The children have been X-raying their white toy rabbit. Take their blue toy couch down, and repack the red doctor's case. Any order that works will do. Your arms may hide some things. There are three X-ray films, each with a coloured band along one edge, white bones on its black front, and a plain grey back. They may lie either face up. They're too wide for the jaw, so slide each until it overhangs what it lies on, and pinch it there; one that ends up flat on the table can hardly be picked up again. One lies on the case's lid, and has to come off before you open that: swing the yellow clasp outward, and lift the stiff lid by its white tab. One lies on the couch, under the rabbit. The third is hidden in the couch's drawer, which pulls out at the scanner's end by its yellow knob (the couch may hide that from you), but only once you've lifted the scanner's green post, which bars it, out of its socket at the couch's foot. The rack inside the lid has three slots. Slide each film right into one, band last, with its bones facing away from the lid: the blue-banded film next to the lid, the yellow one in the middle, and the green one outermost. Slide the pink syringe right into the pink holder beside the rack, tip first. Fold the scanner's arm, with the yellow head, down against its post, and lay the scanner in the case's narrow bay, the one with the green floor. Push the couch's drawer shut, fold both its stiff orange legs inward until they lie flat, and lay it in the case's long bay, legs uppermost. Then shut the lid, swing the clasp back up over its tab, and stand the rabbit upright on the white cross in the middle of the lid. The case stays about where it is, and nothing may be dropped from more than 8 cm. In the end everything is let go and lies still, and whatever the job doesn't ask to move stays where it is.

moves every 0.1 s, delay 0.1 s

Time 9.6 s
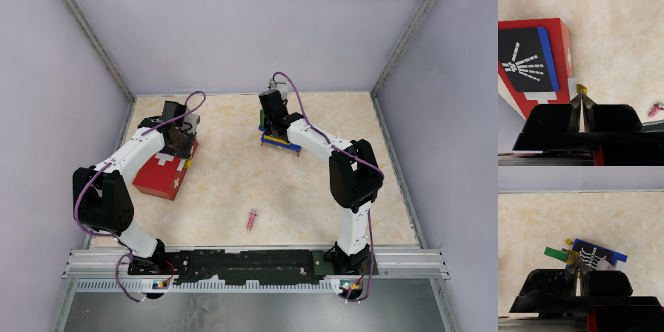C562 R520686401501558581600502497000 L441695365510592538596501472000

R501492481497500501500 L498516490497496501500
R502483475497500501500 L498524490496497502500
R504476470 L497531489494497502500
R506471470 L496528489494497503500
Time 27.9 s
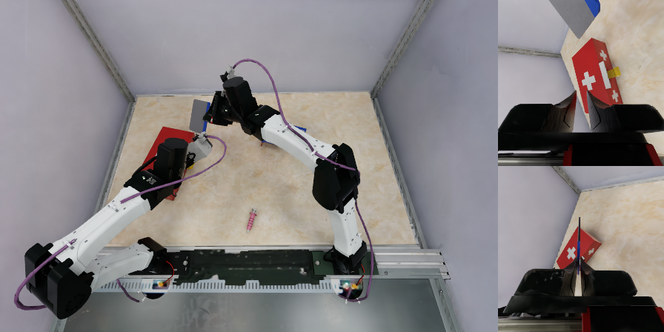C562 R461659384429541558566568532004 L436672354486550586548579462021

R513473514469529522497 L506542473514492535500
R513473515471530522497 L507538476516493530500
R513474514474528521497 L501527486516494521500
R513477513476527520497 L497519494515495514500
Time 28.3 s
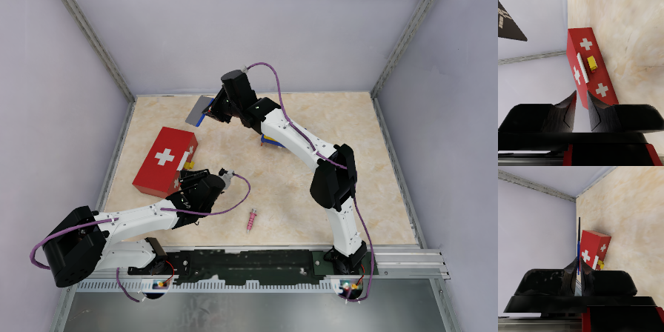C562 R462654386437547562555583494004 L442691346471537588514593466021

R508480508481521516497 L492508500513495507500
R504482504485517513497 L494502502511496504500
R503485503491511509497 L495497501507496502500
R504486503496507506497 L494496499505497502500
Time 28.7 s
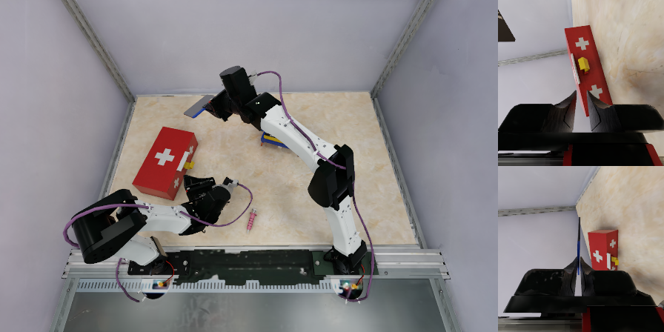C562 R463651388443551564541586468004 L443696346467526591505597475021

R504485501499504504497 L493497497503497502500
R504482500501502503497 L492499497501498503500
R504482500502501503497 L494499498501498501500
R504482501502501503497 L497498501501498500500
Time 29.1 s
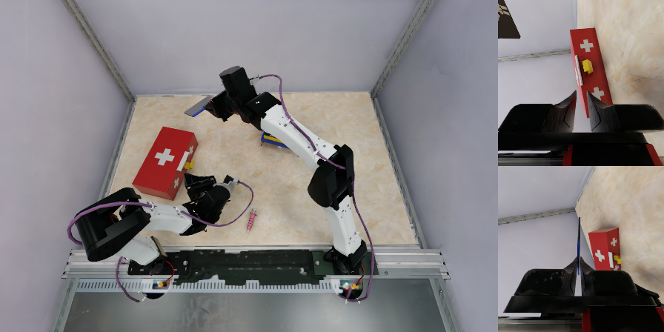C562 R464652388444553564538585463004 L443695346467523592508597479021

R504481501503501503497 L497499500
R504481501503501503497 L497499500
R504481501503501503497 L496499500
R504481501503501503497 L496500500
R504481501503501503497 L496500500
R504482501503501503497 L496500500
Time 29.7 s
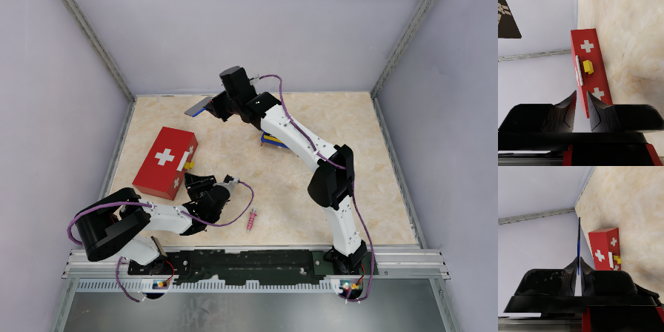C562 R464652388444553564537585463004 L444694347468522592508597479021

R503482501503501502497 L496500500
R503483501503501502497 L496500500
R503483501503501502497 L496500500
R503483500502501502497 L496499500
R503483500502501502497 L496499500
R503483500503501502497 L497499500
R503484500502500502497 L497499499
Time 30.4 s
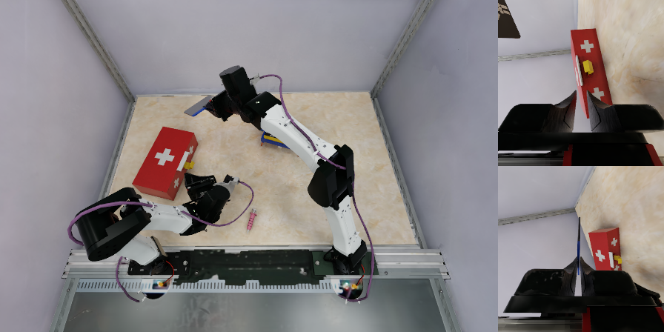C562 R464651389444552565537585463004 L444694347467522592508597479021

R503485500502500502497 L497499499
R503485500502500502497 L497499500
R503485500502500502497 L497499500
R503485500502500502497 L497499499
R503485500502500502497 L497499500
R503486500 L497499500
R503488500 L497499499
R502491498 L497499500
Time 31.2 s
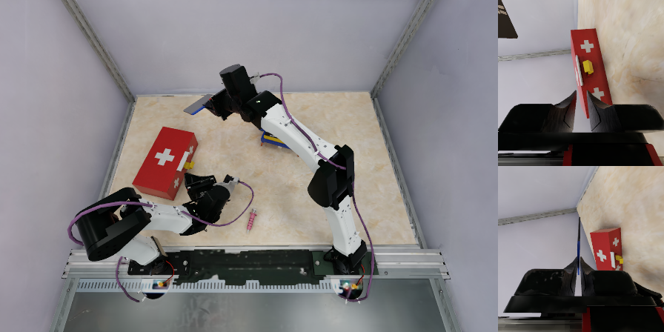C562 R464650389444551565536586464004 L444694347467522592508597479021

R502492498 L497499500
R502492498 L497499499
R502492498 L497499499
R502492498 L497499499
R502492498 L497499500
R502492498 L496499500
R502492498 L497499500
R502492498 L497499500
R502492499 L497499499
R501493498 L497499499
R500494498 L497499499
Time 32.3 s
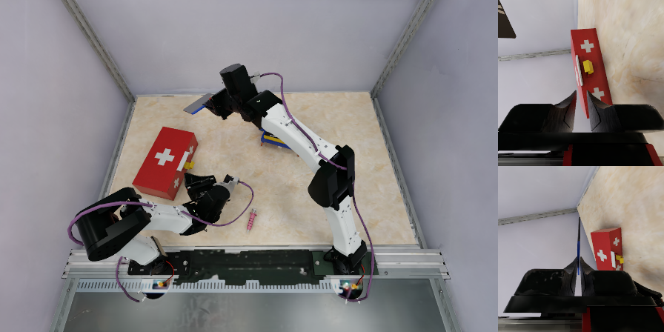C562 R464649388444551565536586464004 L443694347467522592508598479021

R500497499 L497499500
L497499500
L497500500
L497500500
L493504504499500502500
L488509508498501503500
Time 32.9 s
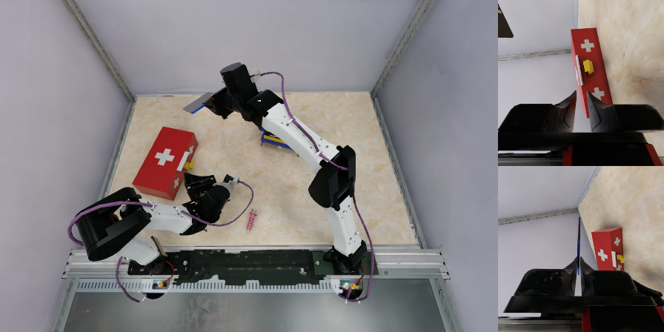C562 R464648388444550566536586464004 L443694347467522592508598480021

L486510513498501503500
L487511514497503503500
L491508515498505501500
L494506515499505500500
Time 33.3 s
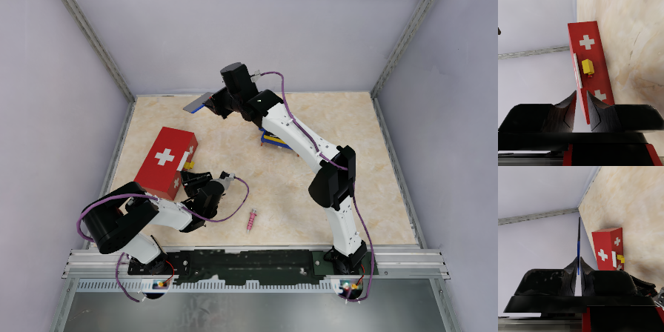C562 R464647388444550566536586464004 L439696351463522590507598479021

L494506514499505500500
L494507514499505501500
L496505509499505501500
L499504505499505500500
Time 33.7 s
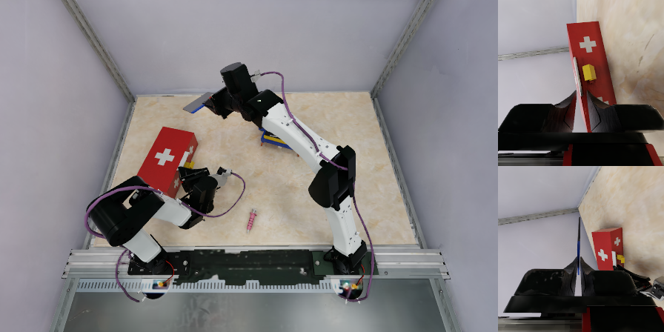C562 R464647388444550566536586464004 L436697355464522590507597479021

L503489504499505492500
L504475506499504484500
L499464505498503477500
L498461505496503473500
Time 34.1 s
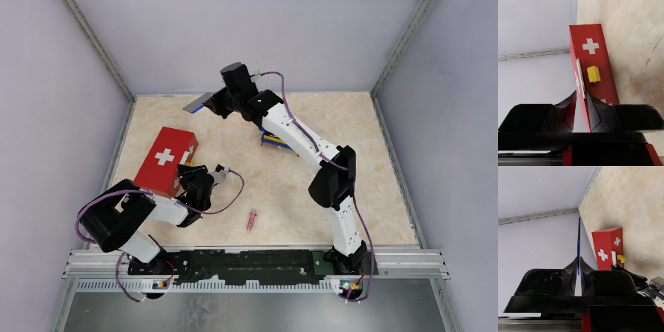C562 R464647388444550566536586464004 L435694356467525591513597478021

L492462506493503469500
L489462506491503467500
L484462506489504463500
L480461504489505461500
